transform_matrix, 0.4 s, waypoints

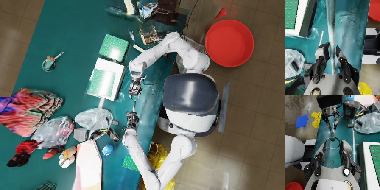R 338 10 247, -6 86 -51, 99 -2 -15, 47. L 326 135 162, 6 -74 -67, -100 -8 0, 18. Camera 263 71 1505, 2 -7 -100, -99 -17 0
right matrix: 0.138 0.989 -0.057 0.338 0.509 -0.022 0.860 0.010 0.850 -0.148 -0.506 0.247; gripper: 0.047
left matrix: 0.054 -0.996 0.064 0.326 -0.664 -0.084 -0.743 0.135 0.746 -0.002 -0.666 0.162; gripper: 0.018

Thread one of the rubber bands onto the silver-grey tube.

right matrix: 0.139 0.988 -0.060 0.335 0.507 -0.019 0.862 0.036 0.851 -0.150 -0.504 0.228; gripper: 0.044
left matrix: 0.055 -0.996 0.064 0.326 -0.664 -0.084 -0.743 0.136 0.745 -0.002 -0.667 0.162; gripper: 0.000
